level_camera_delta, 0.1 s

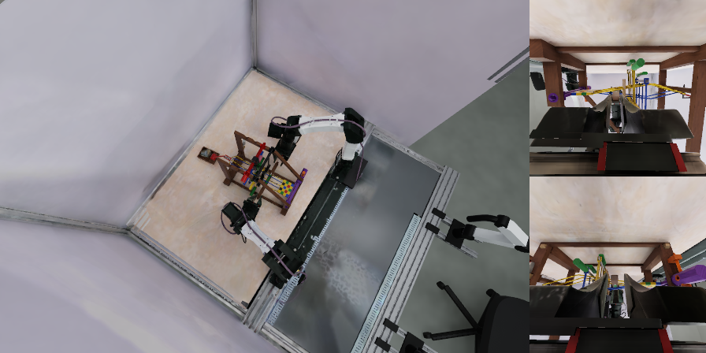R 77 1185 427, -13 96 -26, 88 -1 -47, 32. L -25 1191 243, 32 71 63, -88 -2 47, 16. Camera 1298, 1 96 28, 100 -1 0

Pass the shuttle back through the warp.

R493501493501500502501 L500500500500500500484
